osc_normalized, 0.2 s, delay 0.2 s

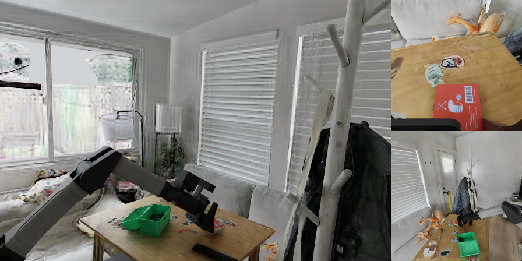R 630 -55 28, 83 -9 -55, -11 -99 -1, 67. Camera -14 -719 502, 65 75 -12, 76 -65 5

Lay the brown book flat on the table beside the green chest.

[-0.007, -0.002, -0.045, 0.003, 0.022, -0.002, -0.67]
